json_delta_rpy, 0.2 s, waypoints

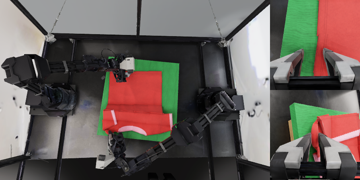R -184 139 99, 69 50 -53, 68 -18 71, 12. L 175 48 93, 21 -52 -83, -98 -7 -20, 36. Camera -148 14 962, 23 0 -97, 3 -100 1

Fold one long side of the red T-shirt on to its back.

{"right": {"position": {"x": 0.0, "y": 0.0, "z": -0.1}, "grip": 0.00}, "left": {"position": {"x": -5.7, "y": 4.3, "z": -0.8}, "rotation": {"roll": 1.7, "pitch": 0.6, "yaw": -0.5}, "grip": 0.00}}
